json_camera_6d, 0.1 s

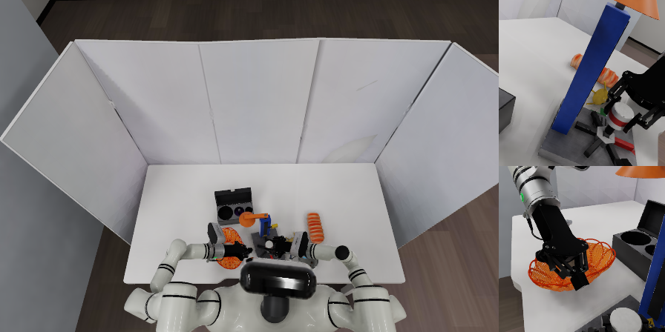R 86 336 1238, -79 6 61, 33 -80 50, 32. L 2 355 1231, 83 14 54, 40 53 -75, 0. Camera 1311, -2 -52 -85
{"right": {"position": [0.086, 0.336, 1.238], "rotation": [-0.520, -0.592, -0.616, 0.328, -0.804, 0.496], "gripper": 0.032}, "left": {"position": [0.002, 0.355, 1.231], "rotation": [0.384, -0.840, -0.384, 0.397, 0.526, -0.752], "gripper": 0.000}}

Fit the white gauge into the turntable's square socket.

{"right": {"position": [0.086, 0.339, 1.244], "rotation": [-0.521, -0.593, -0.614, 0.328, -0.803, 0.498], "gripper": 0.020}, "left": {"position": [0.002, 0.355, 1.231], "rotation": [0.384, -0.840, -0.384, 0.397, 0.526, -0.752], "gripper": 0.000}}
